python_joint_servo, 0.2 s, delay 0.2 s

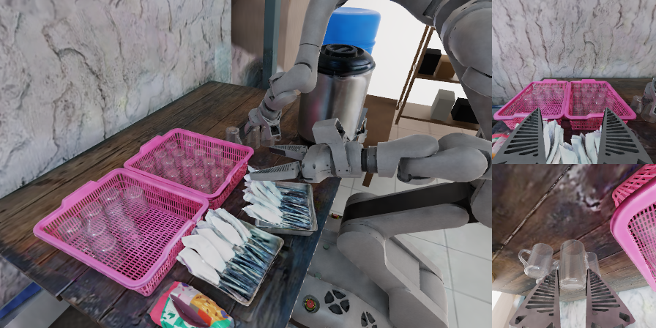R joints 58 13 -142 -99 30 -58 45, 540 -105 121, 47 -44 -77, 69 73 0, 56. L joints 127 -1 -9 -164 -7 16 -3, 348 265 269, 95 1 -32, 1 -100 -1, 119. Camera 150 787 681, 35 -72 -60, -90 -43 0
right.servo_j([1.017, 0.221, -2.484, -1.728, 0.517, -1.005, 0.789])
right.gripper.move(0.056)
left.servo_j([2.223, -0.021, -0.165, -2.866, -0.125, 0.272, -0.059])
left.gripper.move(0.119)

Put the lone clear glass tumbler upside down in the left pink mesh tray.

right.servo_j([0.887, 0.220, -2.500, -1.648, 0.430, -1.030, 0.805])
right.gripper.move(0.049)
left.servo_j([2.224, -0.018, -0.165, -2.866, -0.127, 0.272, -0.056])
